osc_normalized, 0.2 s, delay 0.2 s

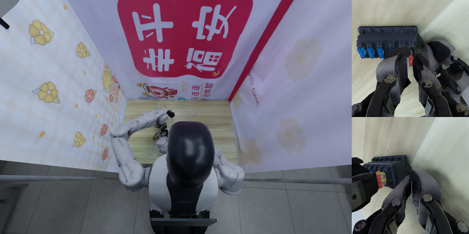R 395 141 14, 72 3 -69, -62 -41 -67, 0. L 421 150 60, 2 -1 -100, -75 -66 -1, 4. Camera -7 28 1303, 38 1 -92, 1 -100 -1

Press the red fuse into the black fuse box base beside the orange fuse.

[-0.009, -0.009, -0.017, 0.000, 0.000, 0.000, 1.00, -0.002, 0.003, -0.011, 0.000, 0.000, 0.000, 1.00]
